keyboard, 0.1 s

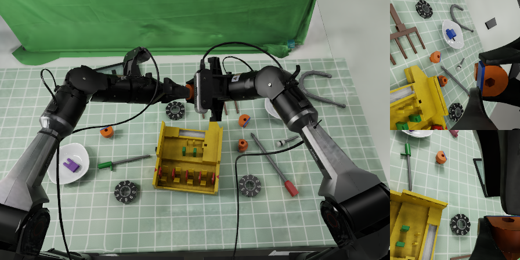R -5 585 386, -71 63 31, -4 -48 88, 40. L -38 564 374, 81 51 29, 58 -72 -38, 44. Camera 860, 0 90 44, 100 0 0

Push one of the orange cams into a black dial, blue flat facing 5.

R> x40 L> d4 f1 w1 x1
